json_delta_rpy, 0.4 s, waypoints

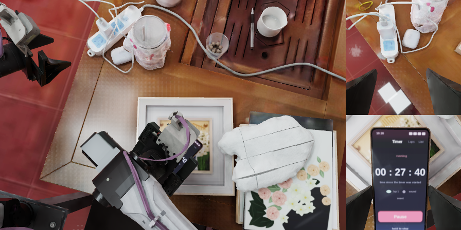R 229 -29 125, 49 -36 -79, -48 -87 10, 78. L 400 279 172, 71 -56 -42, -62 -79 2, 71. Camera 198 -49 833, 19 5 -98, 26 -97 0

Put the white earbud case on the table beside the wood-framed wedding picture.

{"right": {"position": {"x": -15.6, "y": -165.4, "z": 51.9}, "rotation": {"roll": 3.1, "pitch": -4.7, "yaw": -22.5}, "grip": 0.42}, "left": {"position": {"x": 33.3, "y": -67.3, "z": -57.6}, "rotation": {"roll": 6.6, "pitch": 7.7, "yaw": 7.6}, "grip": 0.43}}
